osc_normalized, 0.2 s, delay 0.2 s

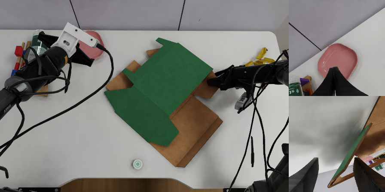R 402 -252 51, 24 69 -68, -66 63 40, 50. L 462 205 186, 78 -12 -62, -38 -87 -31, 0. Camera -5 2 856, 39 -1 -92, 0 -100 1

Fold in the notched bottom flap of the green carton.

[-0.006, 0.042, -0.023, -0.010, -0.011, 0.002, 0.42, -0.072, -0.165, -0.049, -0.094, -0.015, -0.214, 1.00]
